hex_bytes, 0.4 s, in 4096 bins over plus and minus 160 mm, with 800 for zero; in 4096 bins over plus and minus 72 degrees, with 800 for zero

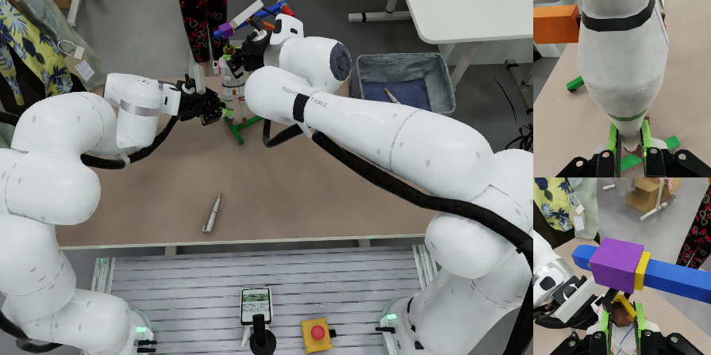R -93 754 722, -67 50 55, 64 -1 77, 25. L -124 978 726, 86 47 17, 20 0 -98, 22. Camera 1093, -1 89 45, 100 1 0

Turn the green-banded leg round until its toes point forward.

800800800800800800FEC80481C8019CC7FB70AFF4
